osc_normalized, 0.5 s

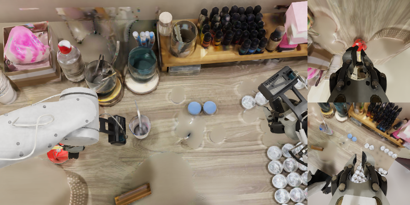R 428 -265 232, 53 37 -76, 57 -82 0, 15. L 386 191 90, -1 24 -97, -100 -4 0, 5. Camera 188 -6 1032, 31 -1 -95, -3 -100 0

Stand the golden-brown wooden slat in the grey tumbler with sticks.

[0.000, 0.000, 0.000, 0.000, 0.000, 0.000, 0.76, 0.196, -0.082, 0.337, -0.508, -0.104, 0.053, 1.00]
